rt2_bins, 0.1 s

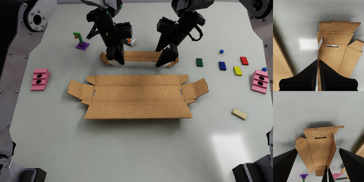R 433 -84 24, -4 51 -86, -99 8 10, 87. L 412 54 22, -11 -30 -95, 99 -6 -9, 3. Camera -88 8 471, 62 -1 -78, -2 -100 0

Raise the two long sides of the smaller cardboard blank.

0 129 128 126 128 128 128 0 128 128 128 128 128 128 255
